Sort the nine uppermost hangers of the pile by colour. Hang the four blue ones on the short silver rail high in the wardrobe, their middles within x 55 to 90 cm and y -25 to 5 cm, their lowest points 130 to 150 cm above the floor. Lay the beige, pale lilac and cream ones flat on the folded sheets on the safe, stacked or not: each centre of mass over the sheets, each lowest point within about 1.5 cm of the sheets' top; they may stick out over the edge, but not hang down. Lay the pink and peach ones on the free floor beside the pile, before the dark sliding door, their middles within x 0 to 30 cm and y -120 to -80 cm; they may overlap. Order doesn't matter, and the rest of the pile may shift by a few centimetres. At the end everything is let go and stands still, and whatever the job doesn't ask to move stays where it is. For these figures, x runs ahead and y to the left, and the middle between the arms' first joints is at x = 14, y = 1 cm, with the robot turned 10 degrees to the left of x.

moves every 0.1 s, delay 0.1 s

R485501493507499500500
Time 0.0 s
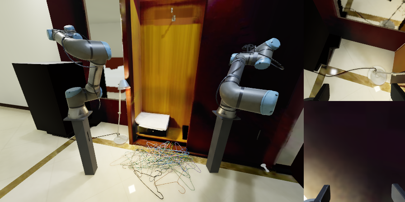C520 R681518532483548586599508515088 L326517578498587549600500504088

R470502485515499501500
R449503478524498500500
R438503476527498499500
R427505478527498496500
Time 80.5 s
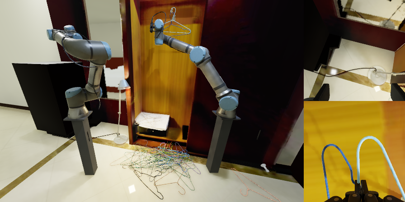C520 R521438625507499600508400499004 L326517578498587549600500504088

R498517501
R501511499
R502504499
R502500499
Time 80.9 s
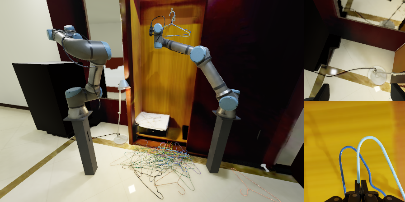C520 R520445625507500600508400499004 L326517578498587549600500504088

R501497499
R501497499
R501498499
hold
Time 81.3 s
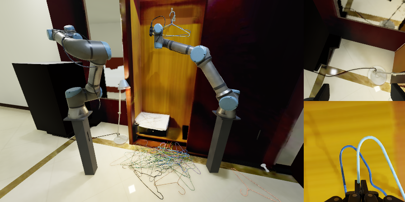C520 R521445625507499600508400499004 L326517578498587549600500504088

hold
hold
hold
R500500500500500500514
R500500499500500500514
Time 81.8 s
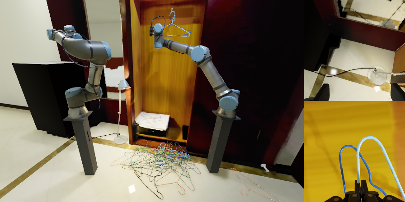C520 R521445625507499600508400499004 L326517578498587549600500504088

R499500490500500500514
R499500480
R497501466
R496501459
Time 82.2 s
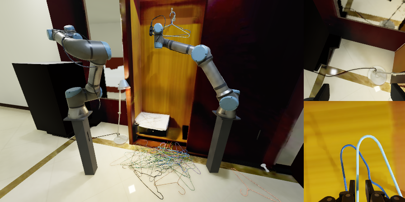C520 R520445621507499600508400499018 L326517578498587549600500504088

R493522453497496494500
R492542453495493489500
R492563457493489483500
R492567462493488483500
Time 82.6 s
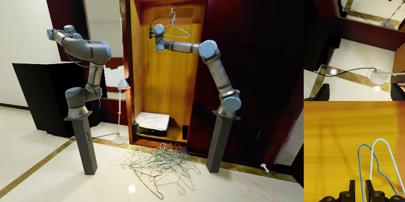C520 R518455604502503600499400503018 L326517578498587549600500504088

R494574468492487482500
R495574470492487482500
R497575473493486482500
R497575473493486483500
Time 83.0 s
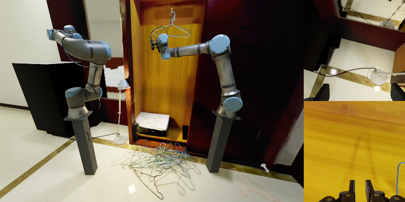C520 R516481592487514598475404511018 L326517578498587549600500504088

R499576474493486484500
R499576474493487483500
R500577476493487483500
R500577476493487484500
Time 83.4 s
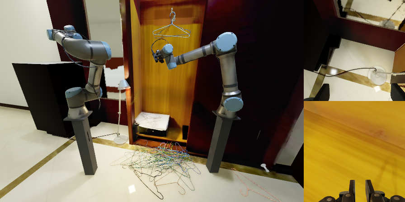C520 R515509583475527593453413512018 L326517578498587549600500504088

R502578476493486484500
R502577475493486484500
R503577476493486484500
R504577476492486485500
